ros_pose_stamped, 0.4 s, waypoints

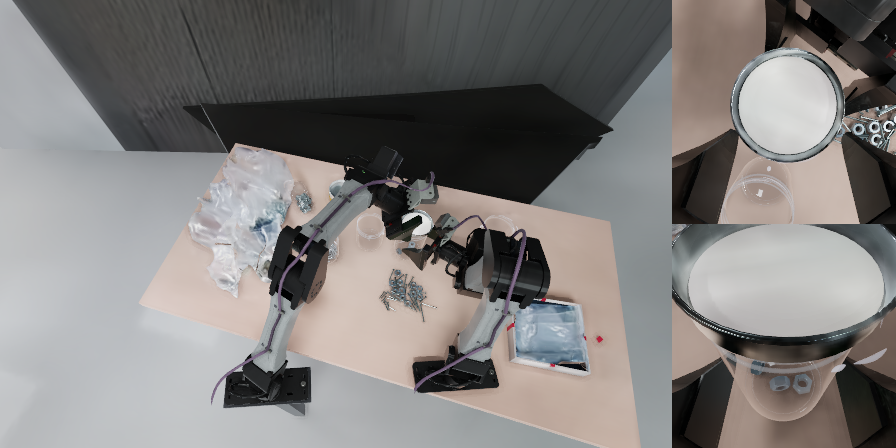R 358 -183 68, 65 75 -11, 75 -66 -2, 80. L 365 -151 152, -7 -74 -67, -100 8 2, 87. Camera -125 49 954, 53 -1 -85, -5 -100 -2
right_pose: {position: {x: 0.3577, y: -0.1834, z: 0.0679}, orientation: {x: -0.682, y: -0.302, z: -0.604, w: 0.281}}
right_gripper: {position: 0.0803}
left_pose: {position: {x: 0.3653, y: -0.1512, z: 0.1521}, orientation: {x: 0.625, y: -0.669, z: 0.267, w: 0.302}}
left_gripper: {position: 0.0866}

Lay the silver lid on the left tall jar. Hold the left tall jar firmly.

right_gripper: {position: 0.0603}
left_pose: {position: {x: 0.3660, y: -0.1395, z: 0.1675}, orientation: {x: 0.617, y: -0.668, z: 0.274, w: 0.312}}
left_gripper: {position: 0.0870}
